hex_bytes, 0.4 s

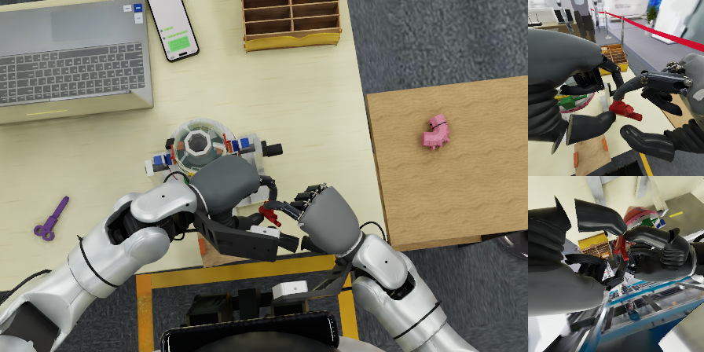R 12 970 131, -86 38 34, -2 -69 73, 32, tips 68 92 120, 67 125 144, 46 91 76, 21 106 83, 1 113 79. L 1 980 148, 49 85 -19, -50 10 -86, 23, tips 58 -112 95, 57 -140 125, 32 -104 59, 13 -114 66, -8 -116 61. Camera 1233, 0 98 20, 100 0 0

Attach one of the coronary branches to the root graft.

7FD8027FF800800800B4E800800800800800800800800800800800800800800800800800800800800800FFF7FF7FA7F4800800800800800800800800800800800800
